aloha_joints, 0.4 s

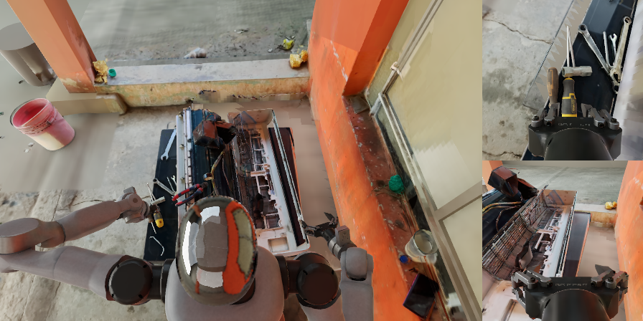R joints -122 72 71 135 21 -31 -37, 299 -340 216, 79 22 -58, 27 -96 0, 102. L joints 151 12 -72 -111 -137 9 -37, 390 354 67, 30 -3 -95, 37 -92 15, 43. Camera -142 -33 1331, 54 -2 -84, -3 -100 0
[2.630, 0.215, -1.248, -1.942, -2.391, 0.157, -0.651, 0.42, -2.125, 1.263, 1.242, 2.355, 0.365, -0.546, -0.646, 1.00]

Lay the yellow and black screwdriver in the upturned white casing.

[2.700, 0.317, -1.244, -1.864, -2.433, 0.092, -0.605, 0.43, -2.125, 1.263, 1.242, 2.355, 0.365, -0.546, -0.646, 1.00]
